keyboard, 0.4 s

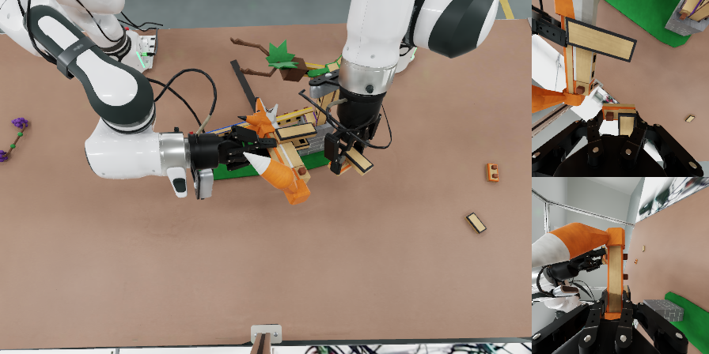R -6 632 300, 96 24 16, -21 96 -21, 31. L 156 612 255, -1 89 -45, 76 29 57, 63. Camera 1046, -2 94 34, 100 2 0

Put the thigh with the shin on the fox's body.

R> x31 L> a28 r22 s3 k2 e8 x40
